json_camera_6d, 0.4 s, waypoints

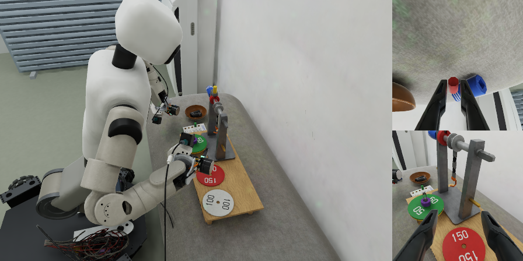R 7 53 827, 38 -44 81, 92 24 -30, 46. L -127 -85 1310, 22 37 90, -91 -26 33, 10. Camera 827, 0 -75 -66
{"right": {"position": [0.007, 0.053, 0.827], "rotation": [0.057, -0.864, -0.500, 0.923, 0.236, -0.303], "gripper": 0.046}, "left": {"position": [-0.127, -0.085, 1.310], "rotation": [-0.359, 0.891, -0.278, -0.908, -0.264, 0.326], "gripper": 0.010}}

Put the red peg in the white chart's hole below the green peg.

{"right": {"position": [0.007, 0.053, 0.827], "rotation": [0.057, -0.865, -0.499, 0.923, 0.237, -0.304], "gripper": 0.046}, "left": {"position": [-0.105, -0.074, 1.282], "rotation": [0.100, 0.664, -0.741, -0.967, 0.241, 0.085], "gripper": 0.000}}
